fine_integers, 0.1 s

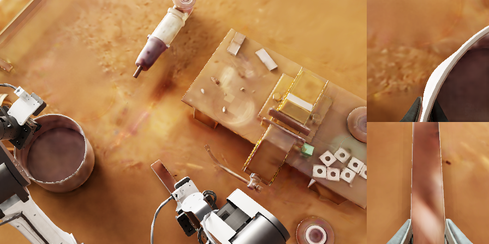R 219 44 23, 45 48 -76, 74 -67 1, 30. L 325 466 101, 43 -27 -86, -48 -88 3, 8. Camera 4 6 1226, 34 7 -94, 20 -98 0
21898,4389,2281,-24772,-10944,-9285,2994,32538,46561,10138,27922,-7020,7561,838

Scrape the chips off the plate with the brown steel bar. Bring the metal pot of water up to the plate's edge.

22384,4333,7593,-25139,-9854,-9547,0,32388,46538,13769,28150,-7292,7740,0
